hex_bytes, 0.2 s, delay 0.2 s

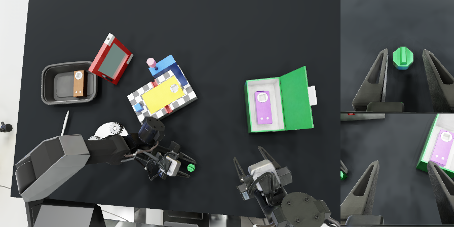R 61 554 -39, -34 58 74, 91 0 41, 55. L -99 702 -88, 78 50 -38, -43 -1 -90, 39. Camera 730, -22 97 11, 98 22 0

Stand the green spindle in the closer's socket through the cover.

8008008008008008006687FD8067F980B8047FEFFF
